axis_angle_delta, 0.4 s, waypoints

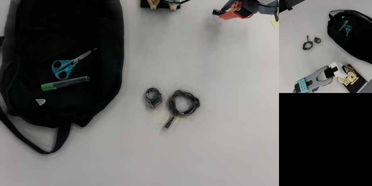R 53 154 33, -13 -43 -89, -98 20 5, 14. Camera 380 -23 534, -20 -5 -98, -6 100 -4

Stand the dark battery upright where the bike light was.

position: 3.4 -4.9 0.4; rotation: 0.55 -0.29 -0.79 24.8; gripper: 0.0
